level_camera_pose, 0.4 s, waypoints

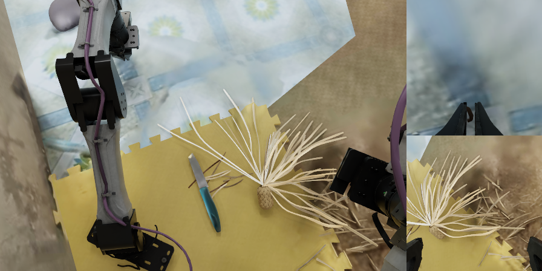R 275 502 104, 20 89 42, 91 -1 -41, 90. L -219 763 506, 0 100 2, 100 0 9, 7. Camera 805, 0 94 33, 100 0 0
R569626276520589542591499459090 L445691377500600502600500509007

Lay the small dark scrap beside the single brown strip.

L446687374500600498600500509000
